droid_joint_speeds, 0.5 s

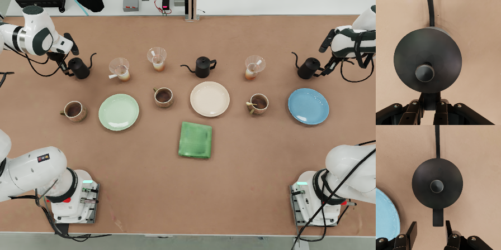R joints -33 20 21 -123 -11 140 -59, 550 -648 95, -2 0 -100, 82 -58 -2, 46. L joints 25 25 -16 -117 24 134 49, 559 655 67, -11 14 -98, -83 -56 1, 18. Camera -92 12 1041, 35 1 -94, 1 -100 -1

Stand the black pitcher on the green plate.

[0.00, 0.03, -0.01, 0.00, -0.02, 0.03, 0.02, 0.48, -0.06, -0.60, -0.16, -0.56, -0.36, -0.07, -0.58, 1.00]
